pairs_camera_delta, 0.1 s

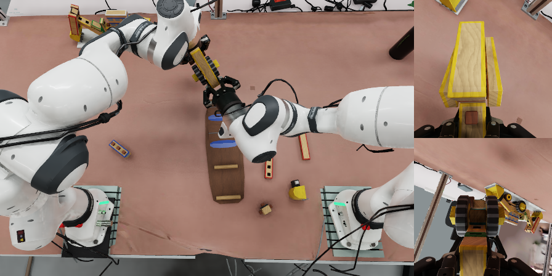R 18 -201 861, -38 -72 58, -84 53 11, 32. L -40 -311 950, 14 3 99, 85 -52 -11, 32. Camera 1057, -3 -31 -95

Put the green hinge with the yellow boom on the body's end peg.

R: position x=+0 y=-16 z=+8 rotation rx=+0.6 ry=+0.7 rz=+0.9 grip=-32 | L: position x=+16 y=+17 z=-11 rotation rx=-1.4 ry=+1.5 rz=+0.3 grip=-32
